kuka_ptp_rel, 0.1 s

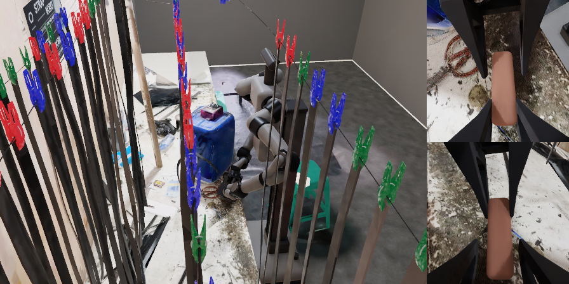R joints 31 36 -45 -111 -29 -7 -11, 190 133 90, 38 86 -35, 92 -33 19, 39. L joints 27 89 -16 -127 -20 -23 -30, 203 177 102, 2 -64 -77, -89 34 -31, 23. Camera 381 1594 1405, -6 -82 -56, -100 8 0

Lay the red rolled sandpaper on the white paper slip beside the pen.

R: GRIP(42.9)
L: PTP_REL {A1 0.04, A2 -0.13, A3 0.02, A4 -0.08, A5 -0.10, A6 0.01, A7 0.16}
L: GRIP(0.1)
